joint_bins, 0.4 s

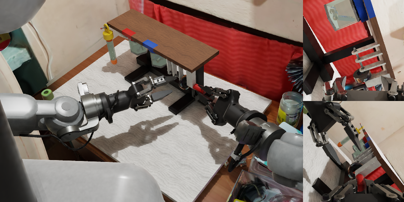R joints 47 -1 -113 123 15 10 16, 491 -184 159, 79 59 -16, 46 -40 79, 15. L joints 162 47 -99 -104 -144 -12 15, 509 -108 157, 49 -87 -7, -27 -23 93, 69. Camera -123 -199 736, 69 16 -70, 12 -99 -12

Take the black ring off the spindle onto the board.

128 128 128 128 128 128 128 0 145 135 125 128 75 124 155 196
